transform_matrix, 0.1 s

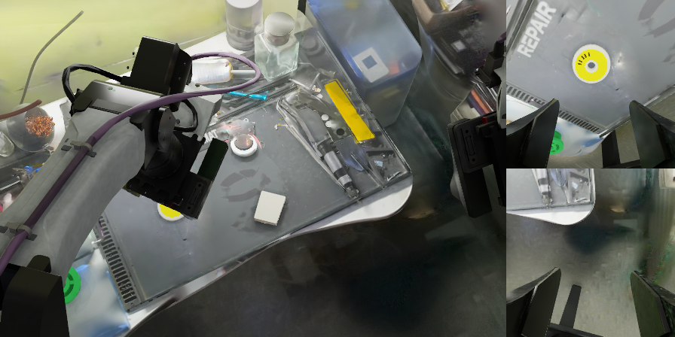R 285 -259 174, 55 15 -83, 26 -97 0, 75. L 341 120 60, 15 -11 -98, -52 -86 2, 76. Camera 53 35 806, 39 -4 -92, -11 -99 0
right matrix: 0.797 0.259 0.546 0.285 0.213 -0.966 0.147 -0.259 0.565 -0.001 -0.825 0.174; gripper: 0.075
left matrix: 0.842 -0.517 0.155 0.341 -0.505 -0.856 -0.112 0.120 0.190 0.017 -0.982 0.060; gripper: 0.076

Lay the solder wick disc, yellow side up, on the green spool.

left matrix: 0.842 -0.500 0.202 0.353 -0.486 -0.866 -0.120 0.112 0.235 0.003 -0.972 0.058; gripper: 0.077
